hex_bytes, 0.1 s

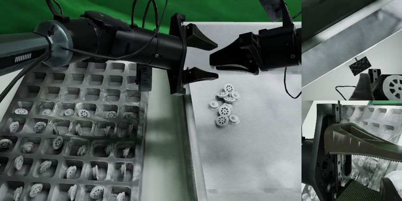R 129 323 385, -80 51 32, 60 69 39, 20. L 113 330 391, 89 40 21, 2 -50 86, 53. Camera 509, 1 75 66, 100 -1 0

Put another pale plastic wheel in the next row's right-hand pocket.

800800800800800800F827FD805804800800800765
